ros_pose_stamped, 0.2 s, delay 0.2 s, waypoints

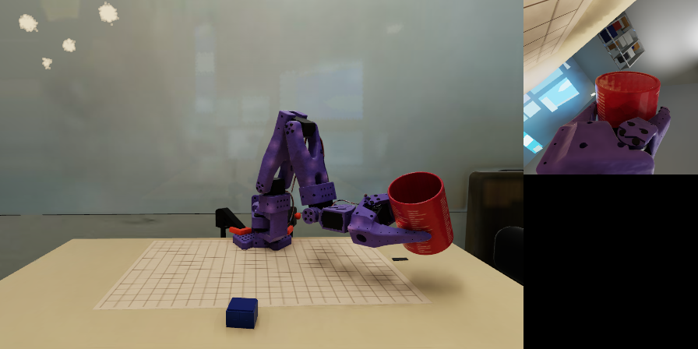R 181 224 89, 64 77 1, -65 53 55, 72. Camera 657 56 213, -99 -8 -12, -8 100 0
pose: {position: {x: 0.1810, y: 0.2236, z: 0.0894}, orientation: {x: -0.103, y: 0.695, z: 0.473, w: 0.532}}
gripper: {position: 0.0715}

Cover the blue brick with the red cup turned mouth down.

pose: {position: {x: 0.2251, y: 0.1771, z: 0.0994}, orientation: {x: 0.226, y: 0.670, z: 0.596, w: 0.381}}
gripper: {position: 0.0300}
